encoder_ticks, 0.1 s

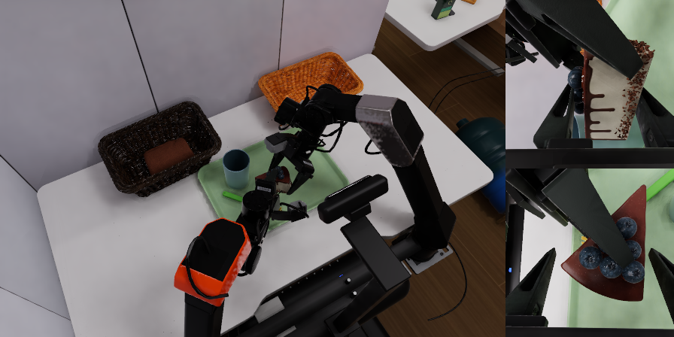R joints 30 126 -106 62 46 -53, 284 -35 99, -25 72 -65, 95 3 -32, 91. L joints -50 112 -33 -66 2 80, 298 -17 103, 62 -75 -23, -28 6 -96, 50. Camera -119 271 970, 46 -25 -85, -48 -88 0
2384,3483,845,2748,2568,1444,91,1483,3322,1675,1292,2073,2960,50

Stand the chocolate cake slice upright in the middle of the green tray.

2385,3482,850,2743,2569,1446,51,1483,3321,1674,1293,2073,2960,10
